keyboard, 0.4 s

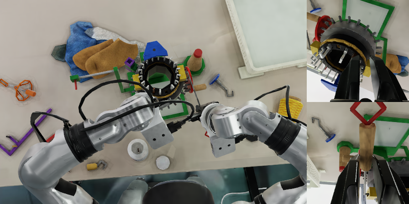R 121 740 174, -12 94 33, -94 0 -34, 14. L -10 691 186, 12 93 36, -88 26 -39, 12. Camera 927, 0 96 26, 100 0 0

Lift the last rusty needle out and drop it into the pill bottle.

R> x14 L> d3 r5 w7 i7 e13 j6 x1
